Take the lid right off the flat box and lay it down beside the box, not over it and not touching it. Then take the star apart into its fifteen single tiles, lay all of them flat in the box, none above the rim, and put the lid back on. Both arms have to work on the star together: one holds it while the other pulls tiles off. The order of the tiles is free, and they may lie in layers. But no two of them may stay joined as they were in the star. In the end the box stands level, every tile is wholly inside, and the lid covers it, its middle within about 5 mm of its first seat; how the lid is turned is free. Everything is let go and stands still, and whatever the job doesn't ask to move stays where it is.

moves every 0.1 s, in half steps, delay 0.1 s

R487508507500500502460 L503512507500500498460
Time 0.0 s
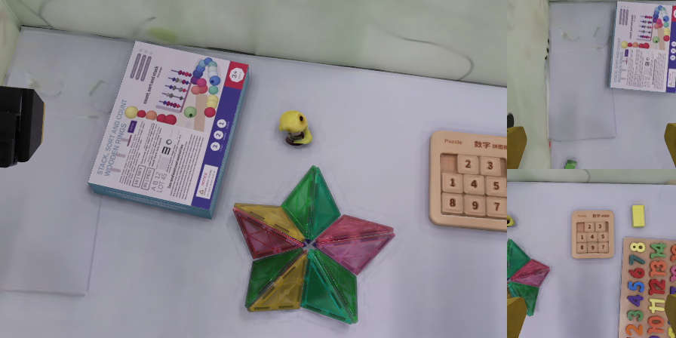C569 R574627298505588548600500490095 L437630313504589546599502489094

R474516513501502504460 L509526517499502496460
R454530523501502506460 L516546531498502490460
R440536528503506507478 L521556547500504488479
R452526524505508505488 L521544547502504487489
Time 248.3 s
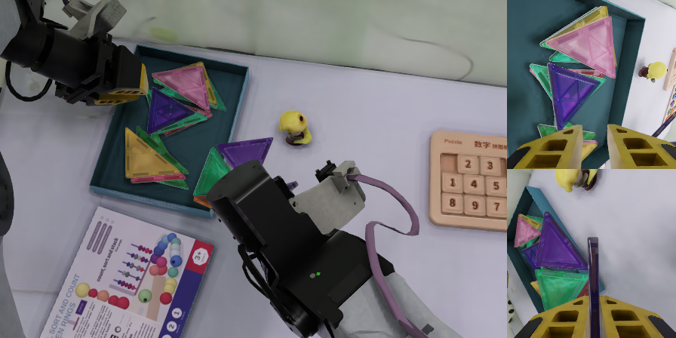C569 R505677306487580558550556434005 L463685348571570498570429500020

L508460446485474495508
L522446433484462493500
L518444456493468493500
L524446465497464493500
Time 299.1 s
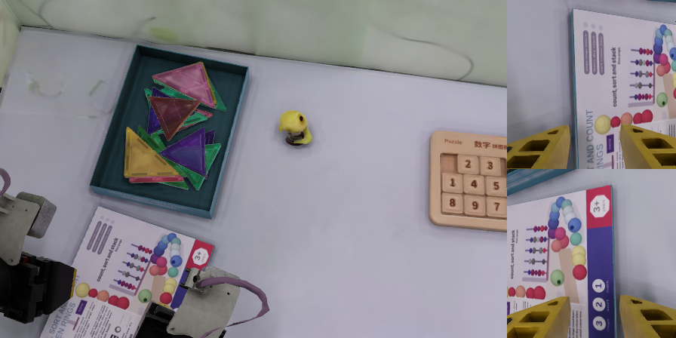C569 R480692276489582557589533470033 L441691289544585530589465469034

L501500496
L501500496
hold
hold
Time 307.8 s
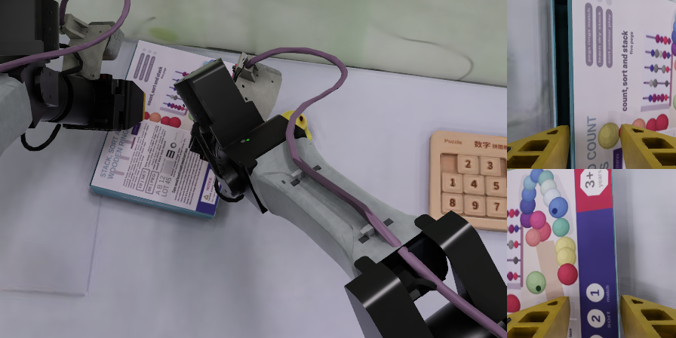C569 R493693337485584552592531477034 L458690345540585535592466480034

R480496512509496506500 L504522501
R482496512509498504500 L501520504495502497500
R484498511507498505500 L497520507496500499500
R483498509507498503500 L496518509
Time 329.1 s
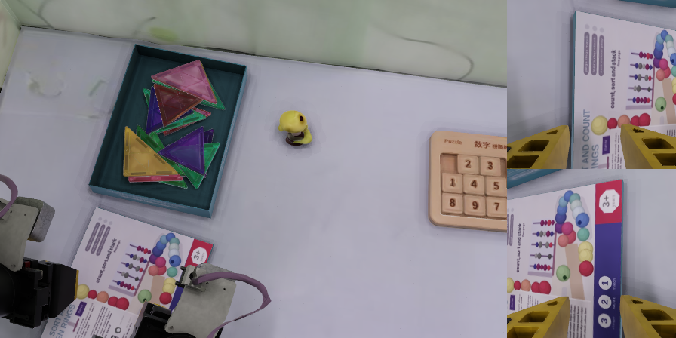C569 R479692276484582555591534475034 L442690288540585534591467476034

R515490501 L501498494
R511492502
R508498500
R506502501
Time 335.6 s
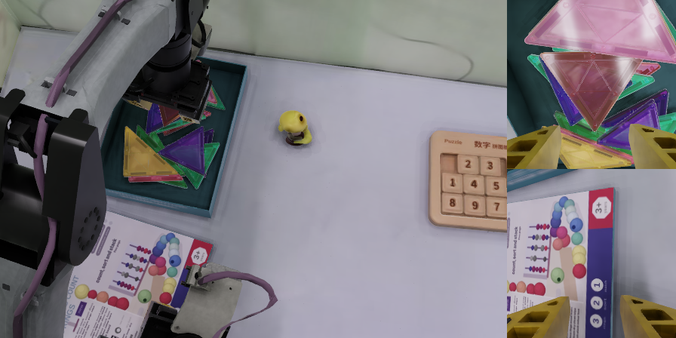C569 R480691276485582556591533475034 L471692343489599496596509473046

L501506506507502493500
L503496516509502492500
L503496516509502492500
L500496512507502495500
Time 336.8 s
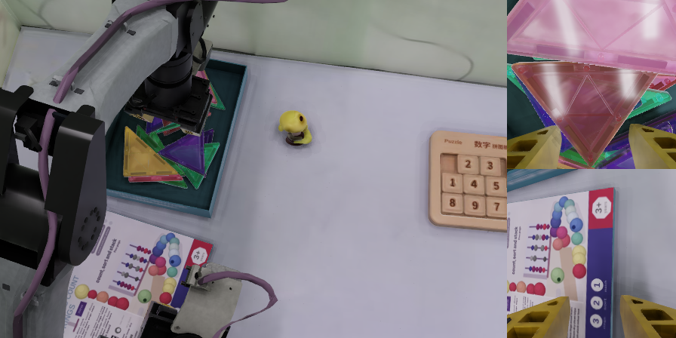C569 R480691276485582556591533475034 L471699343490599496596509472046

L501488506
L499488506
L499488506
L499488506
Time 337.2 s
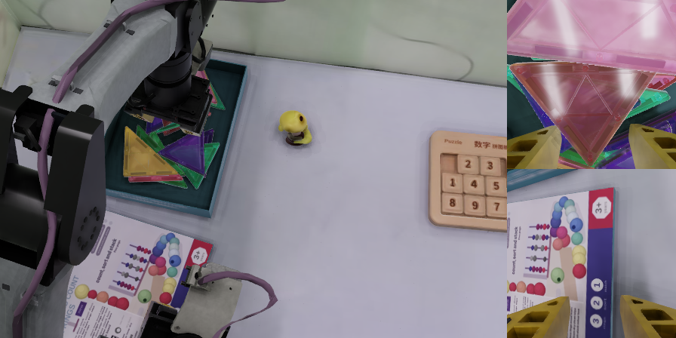C569 R480691276485582556591533475034 L471699343491599496596508472046

L501488506
L503490504
L503492504
L502496502
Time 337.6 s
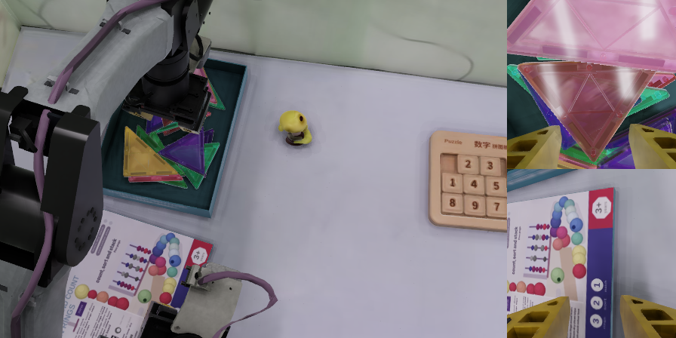C569 R480691276485582556591533475034 L471698343491600497596507472046

hold
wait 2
L500500500500500500495
L500500500500500500495
L500500500500500500492
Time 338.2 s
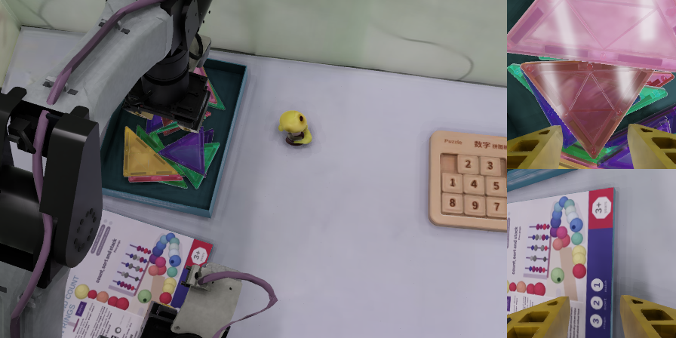C569 R480691276485582556591533475034 L471697343492600497596507472043

L500500500500500500492
L500500502500500500492
L500500500500500500492
L500500502500500500492
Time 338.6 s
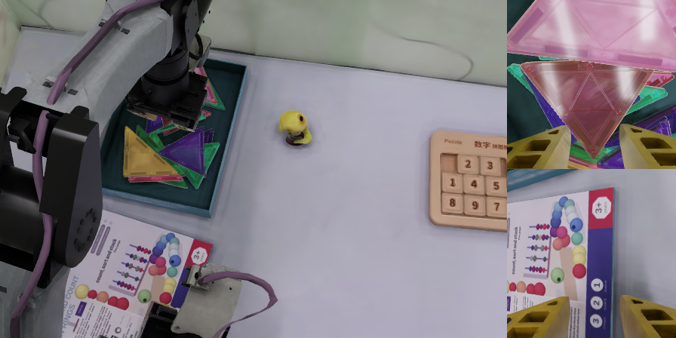C569 R480691276485582556591533475034 L471697343492600497596507472030

L500500502500500500494
hold
hold
hold
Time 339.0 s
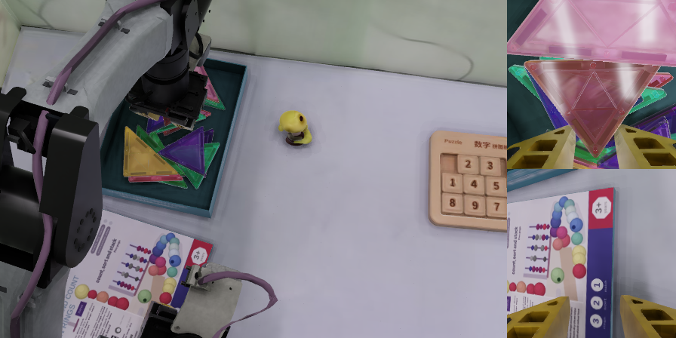C569 R480691276485582556591533475034 L471697344492600498596507472026

L499500494
L498496488
L497494482
L493492477
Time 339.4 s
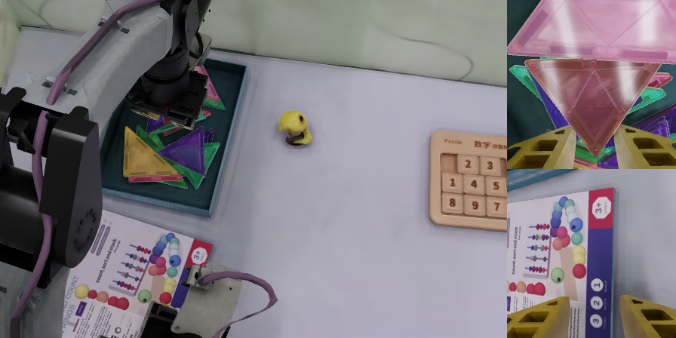C569 R480691276485582556591533475034 L471697343492600498596507472025

L488494480507504495500
L483500485512510489500
L480504490518516486500
L480504504523518483500
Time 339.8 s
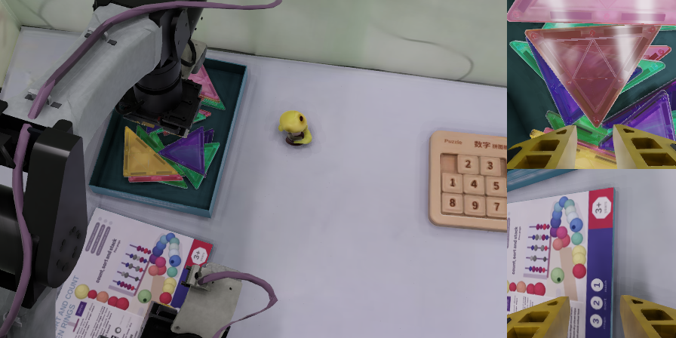C569 R480691276485582556591533475034 L469695339495600502595505469024

L484508511527518481500
L488510512528520478500
L499516515521516484500
L507520515514512489500
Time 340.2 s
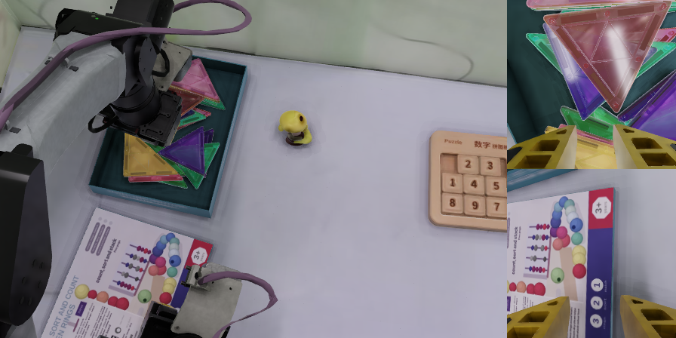C569 R480691276485582556591533475034 L465695339504599513593501462024

L513518516509508494500
L509518506503504495500
L506520497
L503520493
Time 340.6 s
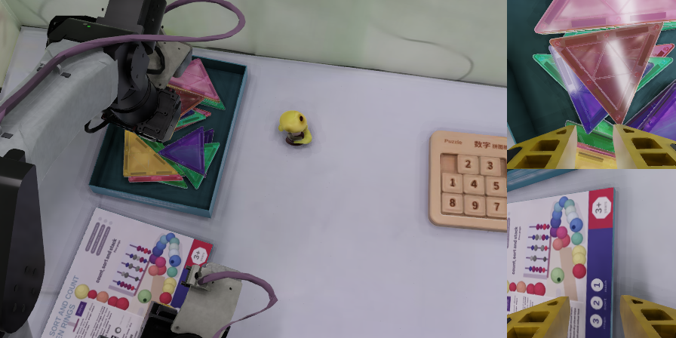C569 R480691276485582556591533475034 L466695341507598518592501460024

L502520491
L502522491
L500518492
L501514496
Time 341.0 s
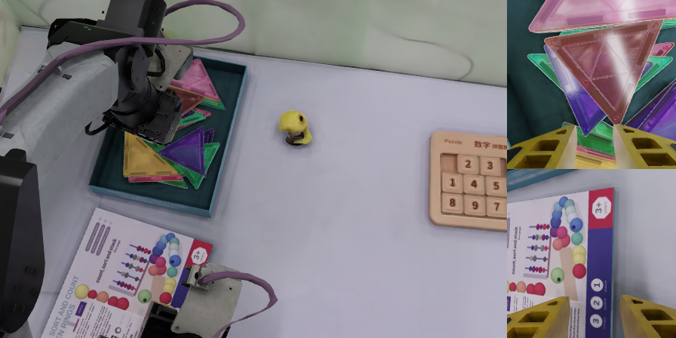C569 R480691276485582556591533475034 L467696341507598517591500460024

L502510498
L500508500
L500508498
L500508498
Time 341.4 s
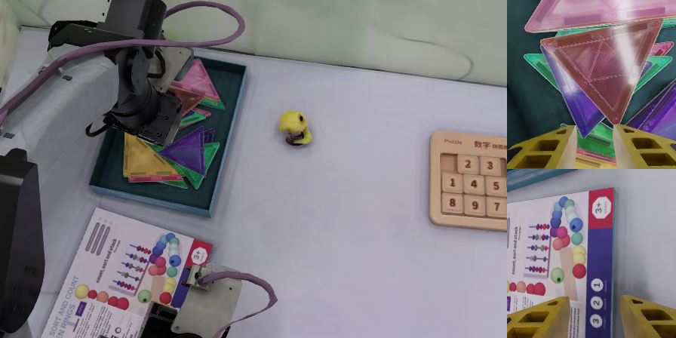C569 R480691276485582556591533475034 L467696341508598518591500459024

L500508498
L500506498
hold
hold
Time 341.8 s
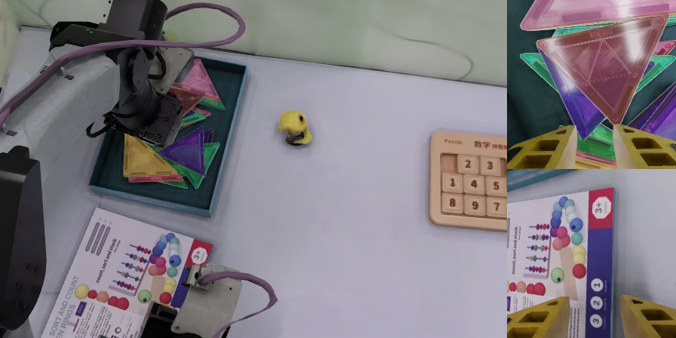C569 R480691276485582556591533475034 L467697341508598517591500459024

hold
L499490496
L499482494
L496464489500500502506
L493448485500500502506
L490442480504498497508
L486434480507498495505
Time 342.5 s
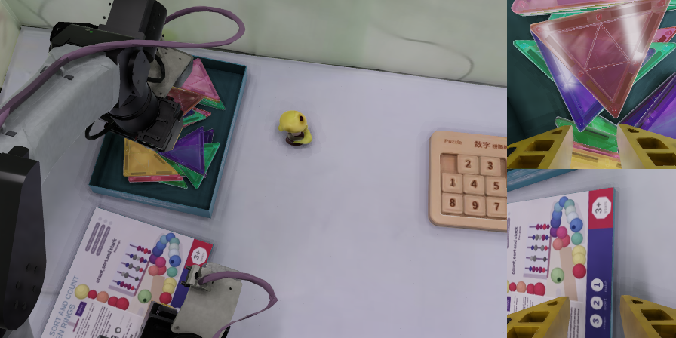C569 R480691276485582556591533475034 L466696338507599513591499459032

L478438461510496488500
L468452441509494484500
L459466424507492482500
L462466428510492480500
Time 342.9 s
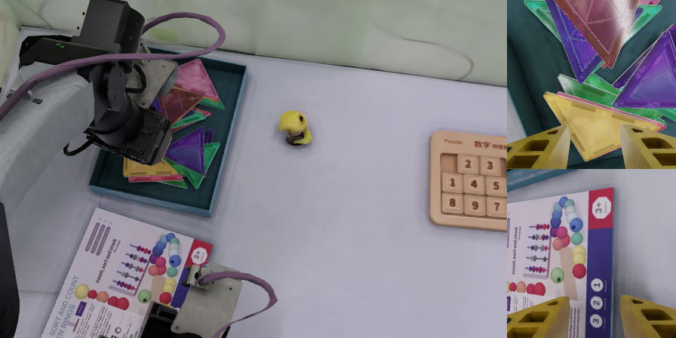C569 R480691276485582556591533475034 L462691330511598515592495462034

L470466443514494479500
L473468444516496479500
L473472444516496479500
L472476440514496479500
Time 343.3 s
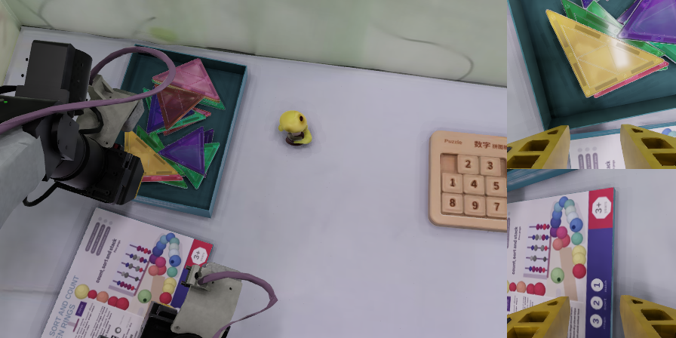C569 R480691276485582556591533475034 L456690318519597517593488466034

L470476439514496479500
L471478436514498477500
L473480434514498479500
L474484430512500477500
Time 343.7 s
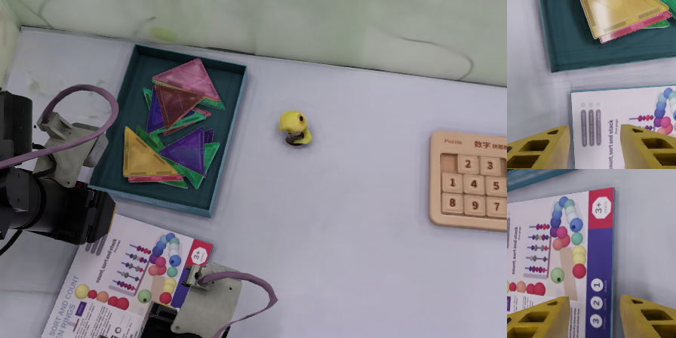C569 R480691276485582556591533475034 L449688306527593523594480471034

L478486431508502480500
L483490436506504480500
L497490456506506487500
L503494463506506487500
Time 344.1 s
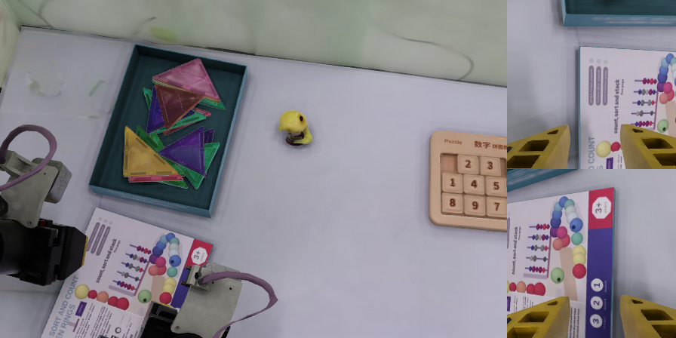C569 R480691276485582556591533475034 L443688297534590527593473474034

L502496467506506489500
L496498468506502489500
L498498470506504491500
L502496477506504491500
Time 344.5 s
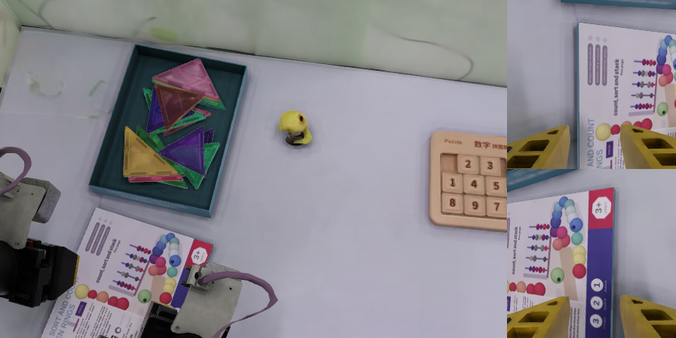C569 R480691276485582556591533475034 L441689292538588528592469474034

L505498483506504491500
L506502487507502493500
L508506488507502493500
L506506491507502493500
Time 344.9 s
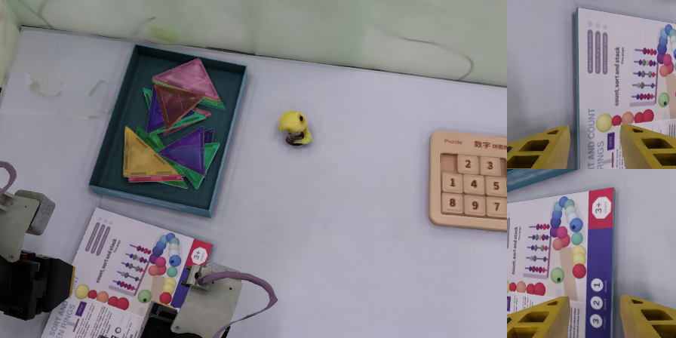C569 R480691276485582556591533475034 L441691289540587528590467474034

L504498497507502495500
L503494504507502497500
L503492504507502497500
L505492503506500497500
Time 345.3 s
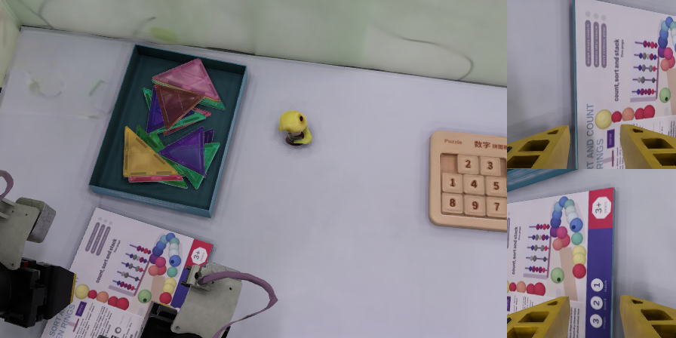C569 R480691276485582556591533475034 L441692288542586528590466473034

L505492503506500497500
L505494503
L504494501
L502494502
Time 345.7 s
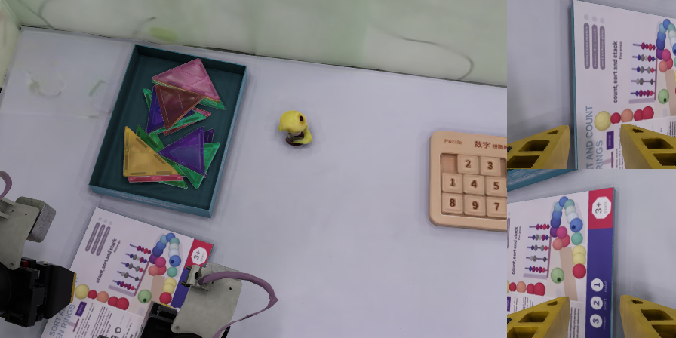C569 R480691276485582556591533475034 L441692288543586529589465472034

L500496500
hold
hold
hold
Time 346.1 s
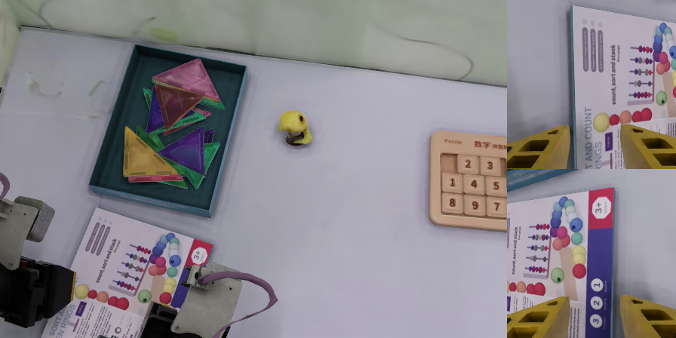C569 R480691276485582556591533475034 L441691288543585531589465472034

hold
R498516498500504500500 L500514498
R495528497500508500500 L500524498
R495536497500510500500 L498528500
R495536497500506500500 L497528505
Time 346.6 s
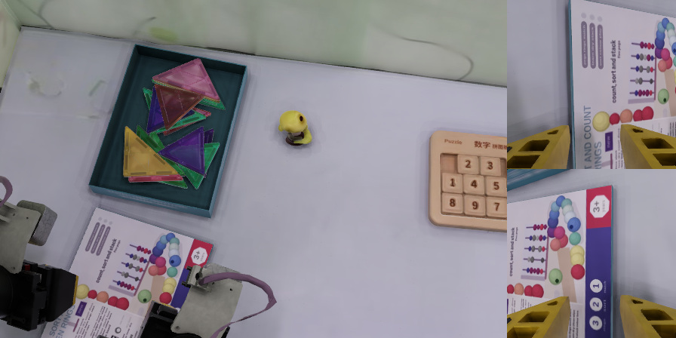C569 R480693276487582555590532472034 L442694287543585530589464472034

R496528499 L494524509
R496522501 L494522509
R494522501 L496520509
R494524501 L497520507
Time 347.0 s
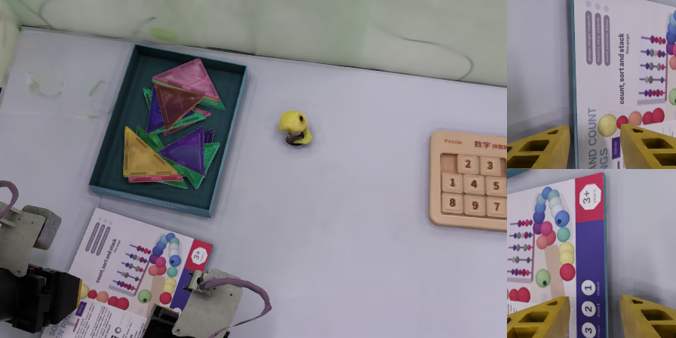C569 R480696276488582555590533471034 L442697287543585530589464472034

R494520501 L497516507
R494518501 L501514506
R490514502 L503512506
R492512502 L505510503
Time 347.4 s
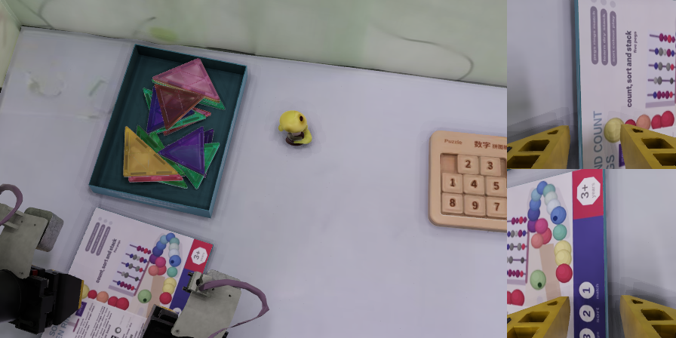C569 R480699276487582555590533471034 L442699287543585531589465472034

R494508501 L503506504
R494504501 L501502504
R494504501 L501502504
R496504501 L501502504
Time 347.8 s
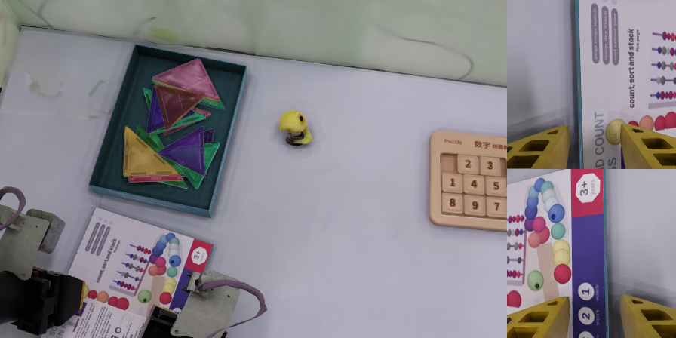C569 R479700276488582555590533471034 L442700287543585531589465471034

R496504501 L501502504
R496502501
hold
hold
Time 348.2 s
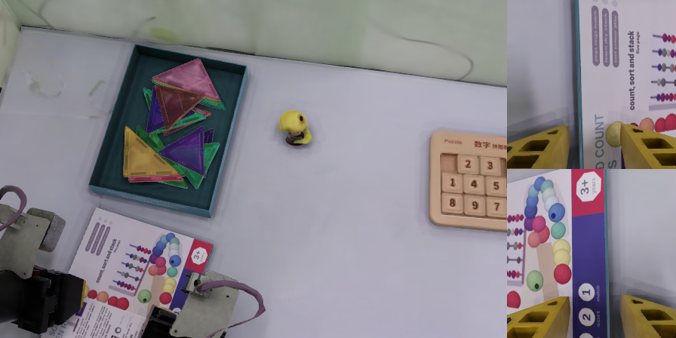C569 R479700276488582556590533471034 L442700288543585531589465472034

hold
hold
hold
R492498502 L504500499
R487500505 L509500496
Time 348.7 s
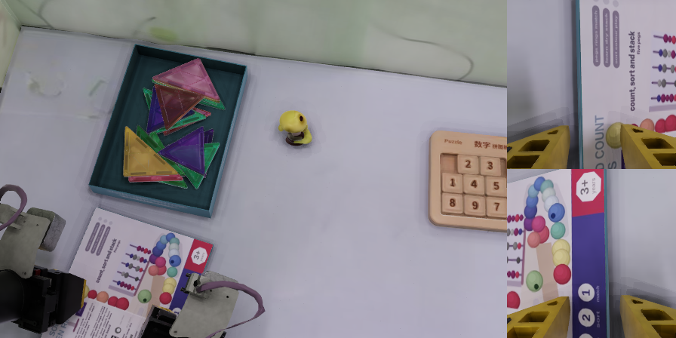C569 R479700276488582556590533471034 L442700288543585531589465472034

R485498505 L509500496
R489498504 L506500497
R496498501
hold
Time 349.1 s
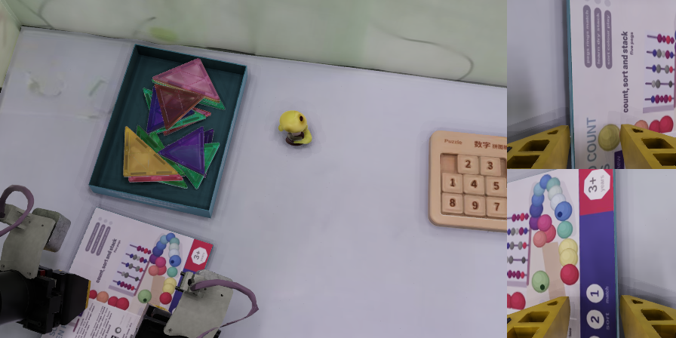C569 R478700277488582556590533471034 L444700287543585530589464472034

hold
hold
hold
hold
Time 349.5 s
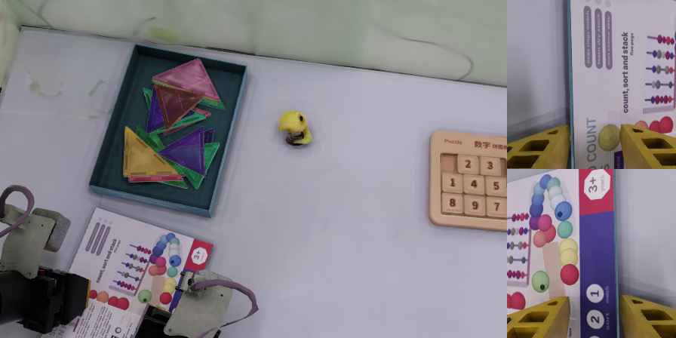C569 R478700277488582556590533471034 L444700287543585531589465472034

hold
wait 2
R486494503501500504500 L507502493497500496500
R476488505502500508500 L514502487495500495500
R465484507503500514500 L521502482492502491500
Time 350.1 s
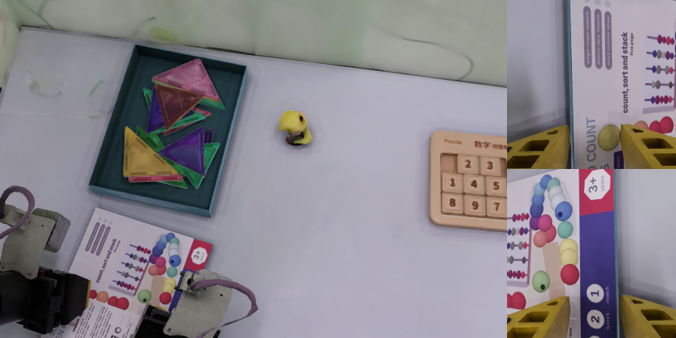C569 R477700277488582556590533471034 L443700288543585531590465472034

R457478508504500520500 L528500474489502486500
R457474508504500520500 L526496477489502486500
R457468508504500520500 L524490479489502486500
R455456509504500520500 L524480479489502486500
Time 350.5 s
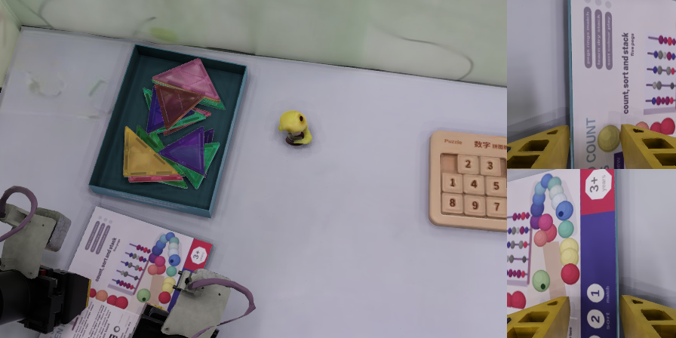C569 R477700277489582556590532471034 L443700288542585532590467471034

R453446509506500521500 L523470481489500486500
R455434509506498521500 L523456481489500486500
R459424508506498521500 L524448479489502484500
R463408511506498521500 L528440478487502484500
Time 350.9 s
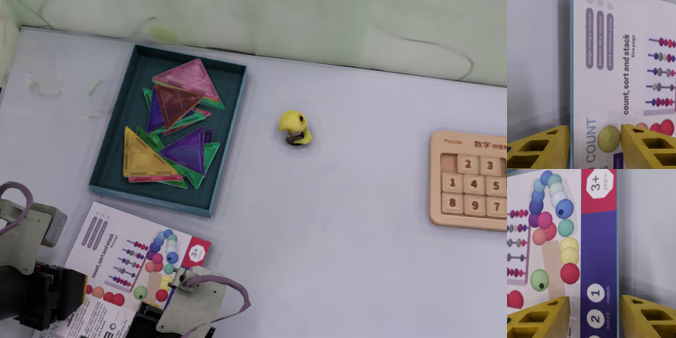C569 R476697277490582556591531471034 L443695289541585534590468471034

R468400514506498521500 L530434478486502482500
R472398526506498521500 L534434487486502482500
R476402535506498519500 L537436493484500483500
R481410551504496520500 L540446506484500483500
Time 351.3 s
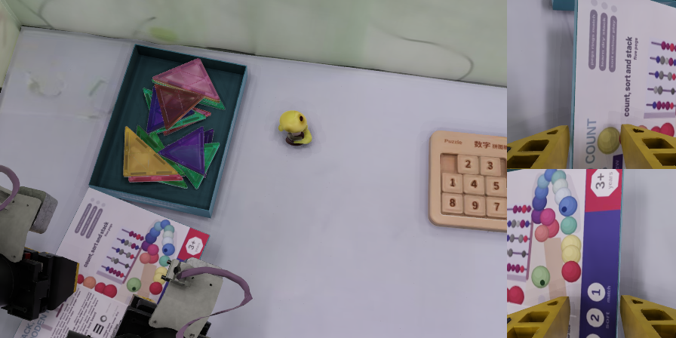C569 R476686279489582556590532471034 L443685292541584535590469470034

R483416560504494520500 L538454519482498483500
R480428573504490520500 L539468533480496483500
R475436582506488521500 L540476547483496485500
R473450589506486521500 L540482559485494487500
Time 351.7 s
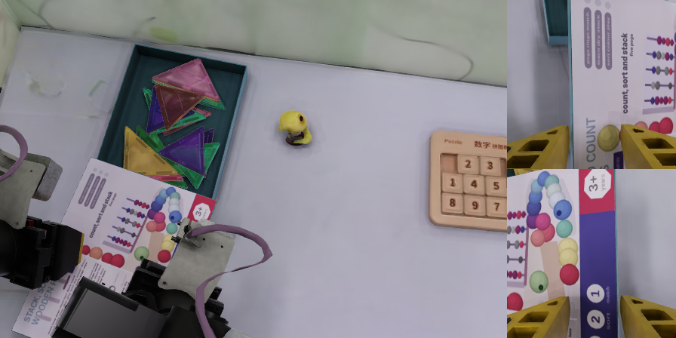C569 R480680289491583556590530470034 L446679300542585532590467470034

R469460594507484523500 L538484568489494488500
R460466575509484525500 L531488553492494489500
R456472578509482523500 L530490557496494489500
R456476580509480523500 L531490567496496491500
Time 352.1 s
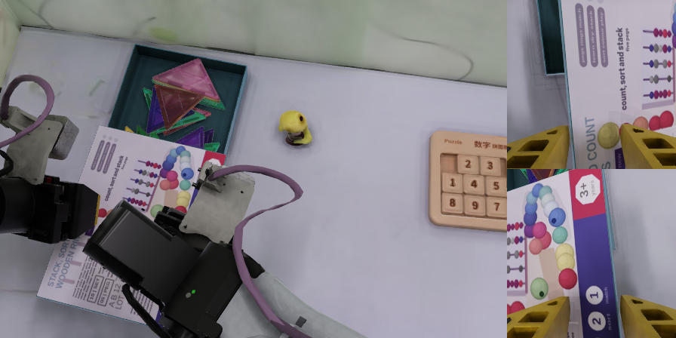C569 R484679300492583556590530470034 L450679308543585530590465473034

R456474578509482523500 L531488565498498490500
R457472582509482525500 L535486573500498490500
R458470588509480523500 L535488575500498490500
R456472578509480523500 L534490569500498490500
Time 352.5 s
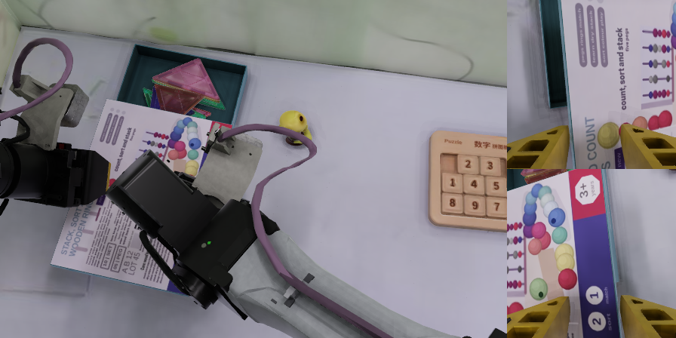C569 R487679311491583555591529471034 L452679318542586530590464476034

R459472583509480523500 L537490574500500490500
R460474585509480523500 L537492576500500492500
R455474570509480523500 L535490563500500492500
R457476572510480522500 L535494563502500491500
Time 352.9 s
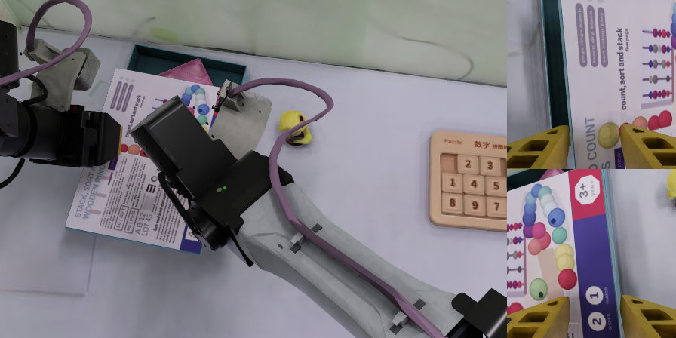C569 R490679323490583555592529472034 L454679329541586530591464478034

R457478570510478522500 L537496562500500492500
R458480575510480522500 L538498570500502492500
R458480575510480522500 L540498570502502491500
R455484560510480520500 L537502552502502491500
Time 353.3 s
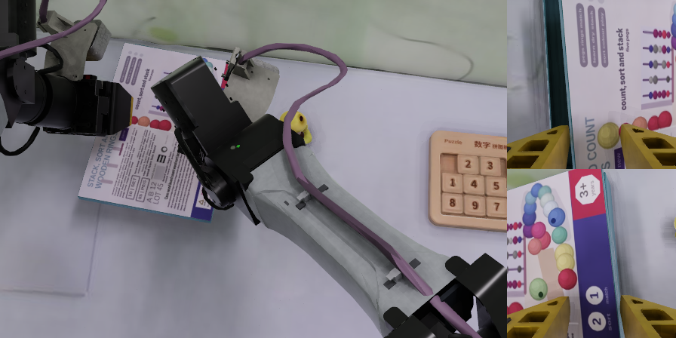C569 R492680334489583554592529474034 L457680340541586531591465479034

R450488546508480521500 L532506541500502492500
R451492530508482521500 L531512524500504490500
R453496519509482523500 L529516515500504490500
R451500512510484522500 L528520507502506491500
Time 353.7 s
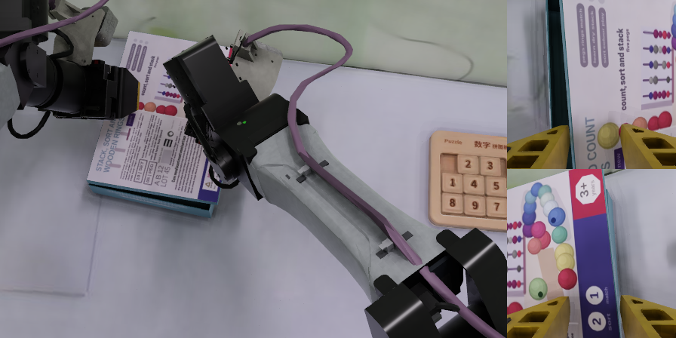C569 R493682338488583554593529476034 L458682344540586532592465481034

R453510507510484522500 L529528501502506491500
R452518505508484521500 L528538497498506490500
R453518507508486521500 L528538499498506490500
R451516510508486521500 L527536503500506492500
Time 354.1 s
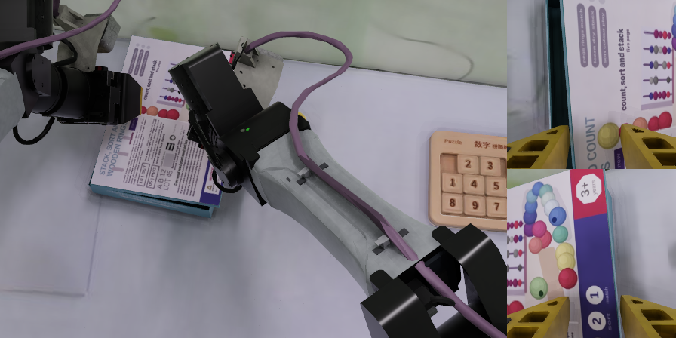C569 R493686338487583554593530477034 L458686344540586532592465481034

R451516510508486521500 L527536501500506492500
R453514509508488521500 L525532501500506492500
R457514508508488519500 L521528504500506492500
R461510508507488517500 L518524507499506494500
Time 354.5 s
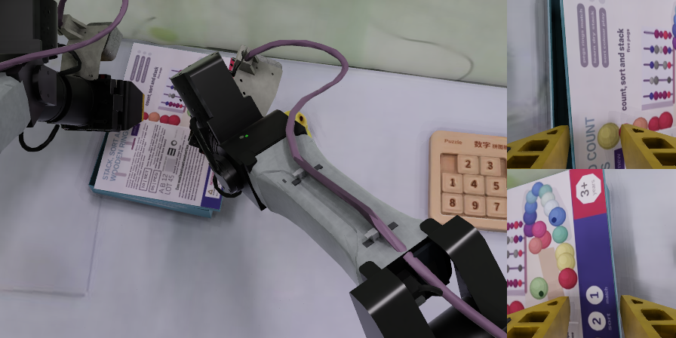C569 R493690338487583555593530477034 L458690344540586533592465481034

R465510507505490515500 L512520508499504494500
R469508506505492513500 L508516509501504496500
R473508505502492512500 L502512510502502498500
R474508505502494510500 L498512513
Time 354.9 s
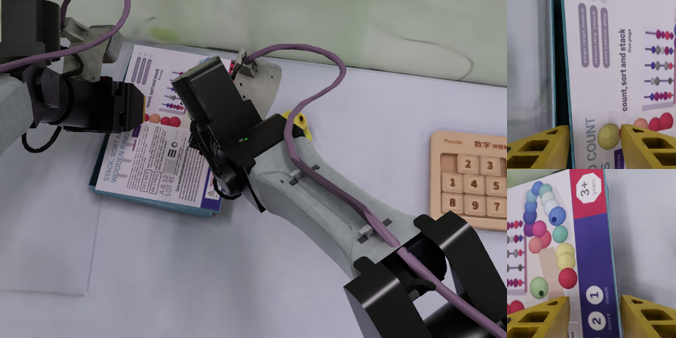C569 R493692339487583555593530477034 L458691344539586533592465481034

R474510505502494508500 L495512515502500500500
R476510505500494508500 L493512516
R476508503500494508500 L493508516
R476502503502494510500 L495506515
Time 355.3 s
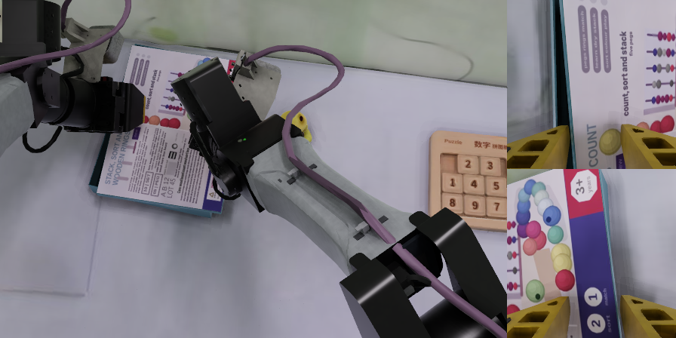C569 R493693339487583554593529476034 L458692344539586533592465481034

R476498503502494510500 L497506515
R476500503502494510500 L497506515
R476498503502494510500 L497506515
R476500503502494510500 L497502515
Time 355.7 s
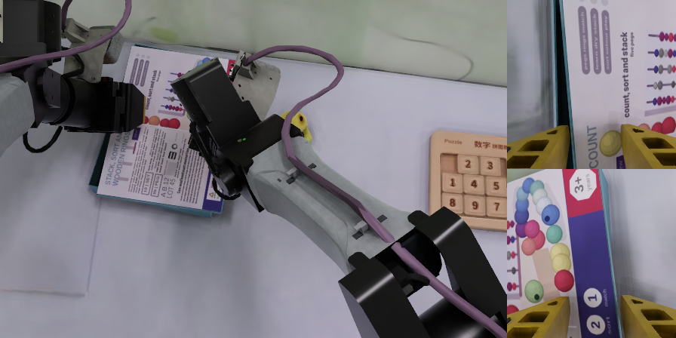C569 R493693339487583554593530477034 L457693344539586533592465481034

R478500502502496508500 L498498513
R482500501502496508500 L500496510
R484498501501496506500 L501496506
R486498501501496506500 L503496506
